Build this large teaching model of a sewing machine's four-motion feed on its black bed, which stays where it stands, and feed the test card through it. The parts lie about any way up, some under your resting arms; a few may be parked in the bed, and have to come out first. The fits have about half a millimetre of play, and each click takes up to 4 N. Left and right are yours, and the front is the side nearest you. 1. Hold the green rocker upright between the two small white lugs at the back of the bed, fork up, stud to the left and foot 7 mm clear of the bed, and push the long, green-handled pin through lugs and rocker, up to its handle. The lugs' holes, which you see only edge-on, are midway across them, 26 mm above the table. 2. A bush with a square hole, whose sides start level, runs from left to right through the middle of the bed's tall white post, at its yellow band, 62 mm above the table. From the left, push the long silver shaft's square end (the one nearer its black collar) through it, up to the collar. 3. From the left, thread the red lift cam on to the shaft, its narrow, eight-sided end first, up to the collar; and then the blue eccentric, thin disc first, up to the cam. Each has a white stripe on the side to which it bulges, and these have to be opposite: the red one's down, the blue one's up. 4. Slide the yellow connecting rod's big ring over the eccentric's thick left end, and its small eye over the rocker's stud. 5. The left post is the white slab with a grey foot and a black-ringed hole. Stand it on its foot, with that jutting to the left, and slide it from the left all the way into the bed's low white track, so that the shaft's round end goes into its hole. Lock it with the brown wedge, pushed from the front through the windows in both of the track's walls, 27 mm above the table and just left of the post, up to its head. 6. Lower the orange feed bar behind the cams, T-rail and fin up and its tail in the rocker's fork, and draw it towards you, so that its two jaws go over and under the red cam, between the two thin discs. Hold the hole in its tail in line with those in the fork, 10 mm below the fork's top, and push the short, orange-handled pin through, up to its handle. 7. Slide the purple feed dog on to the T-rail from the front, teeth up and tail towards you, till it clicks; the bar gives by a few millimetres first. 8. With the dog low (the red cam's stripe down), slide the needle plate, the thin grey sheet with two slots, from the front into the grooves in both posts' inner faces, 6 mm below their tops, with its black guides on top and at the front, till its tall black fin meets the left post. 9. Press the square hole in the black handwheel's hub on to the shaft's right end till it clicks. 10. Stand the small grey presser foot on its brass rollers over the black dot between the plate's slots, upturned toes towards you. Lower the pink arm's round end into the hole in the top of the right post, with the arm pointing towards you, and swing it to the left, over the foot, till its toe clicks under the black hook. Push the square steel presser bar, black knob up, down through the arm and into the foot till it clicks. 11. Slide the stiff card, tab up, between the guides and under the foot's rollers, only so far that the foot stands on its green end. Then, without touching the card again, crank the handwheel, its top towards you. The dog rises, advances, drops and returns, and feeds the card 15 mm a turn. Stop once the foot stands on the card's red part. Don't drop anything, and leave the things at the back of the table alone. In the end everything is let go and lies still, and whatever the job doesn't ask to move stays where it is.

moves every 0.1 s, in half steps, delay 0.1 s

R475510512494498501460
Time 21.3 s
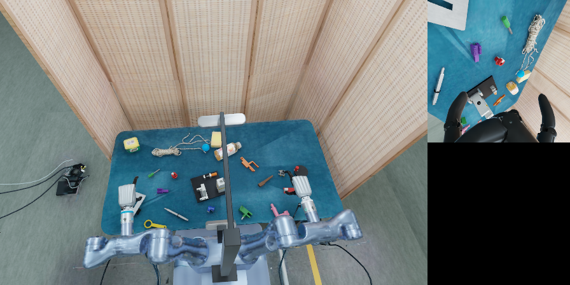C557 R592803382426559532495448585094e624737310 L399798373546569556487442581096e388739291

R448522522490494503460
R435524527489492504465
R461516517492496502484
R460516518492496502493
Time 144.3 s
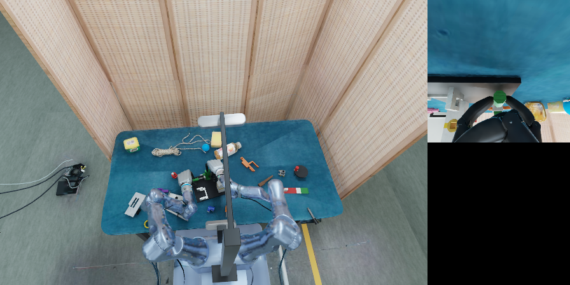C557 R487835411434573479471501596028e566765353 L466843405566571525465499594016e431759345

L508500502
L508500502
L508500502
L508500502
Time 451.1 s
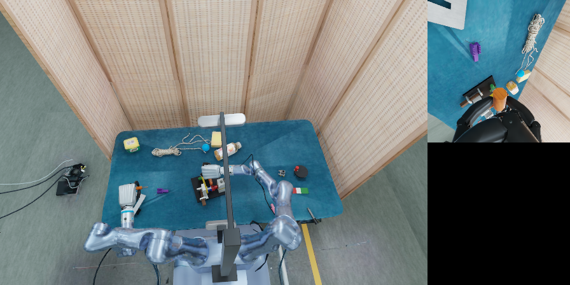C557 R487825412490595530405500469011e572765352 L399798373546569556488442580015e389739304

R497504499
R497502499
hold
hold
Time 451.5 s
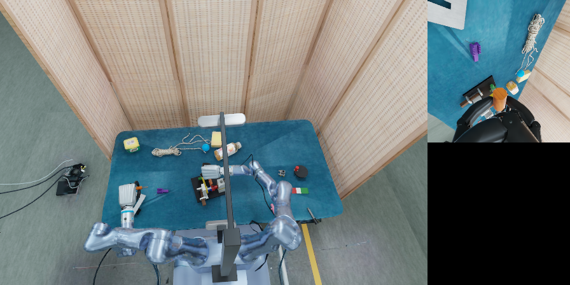C557 R486825412490595530405500469011e572765351 L399798373546569556488442580015e389739304

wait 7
R501500497
R503500494
R505502493
R506504494
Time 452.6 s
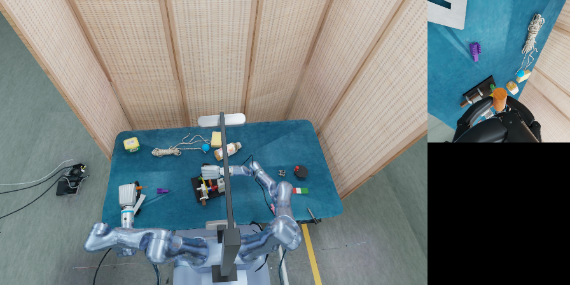C557 R486825411490595530405499469011e573766351 L399798373546569556488442580015e389739304

R505502493
R506502490
R506504490
R504504491
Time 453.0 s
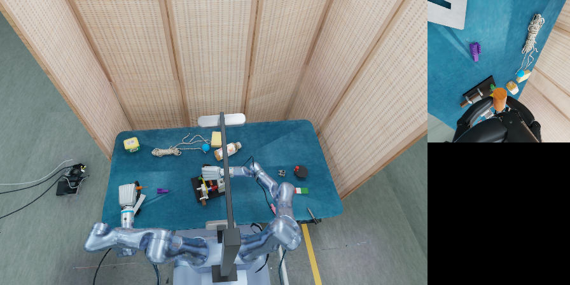C557 R487825410490595530405499469011e575766350 L399798373546569557488442580015e389739304

R504504491
R505504488
R505504488
R506504490
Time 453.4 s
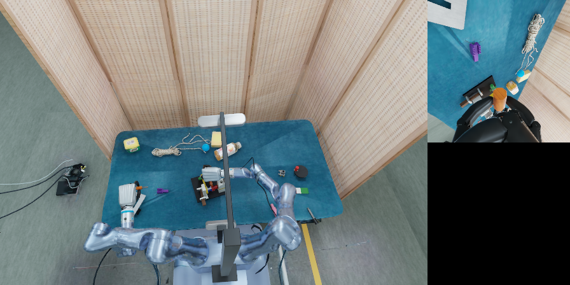C557 R487825408490595530405499469011e576767349 L399798373546569557488442580015e389739304

R505502493
R505502493
R505502493
R507502492
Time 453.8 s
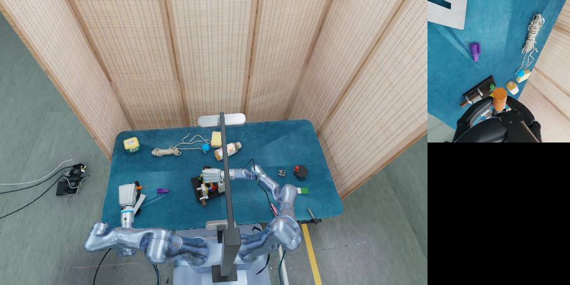C557 R488826406490595530405500469011e578767348 L399798373546569557488442580015e389739304

R505502493
R505502493e514492501
R504500495e511492503
hold
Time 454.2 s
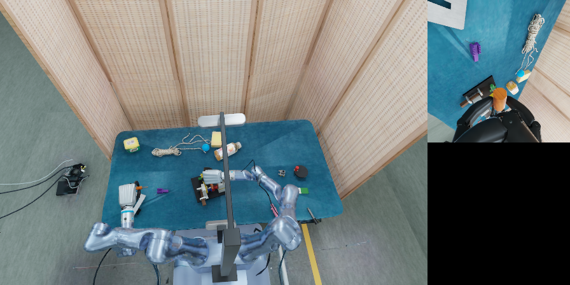C557 R488826405490595530405500469011e579767348 L399798373546569557488442580015e389739304

hold
hold
hold
hold
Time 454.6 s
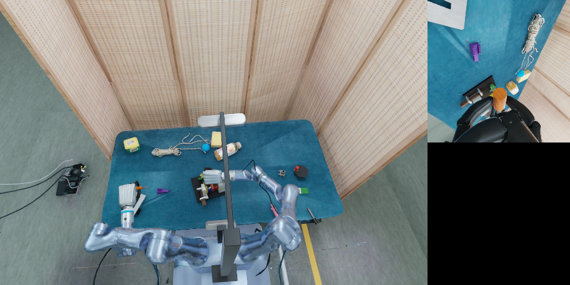C557 R489826405490595530405500469011e580767348 L399798373546569557488442580015e389739304

R501500497
R502502495
R502502492
R502502492
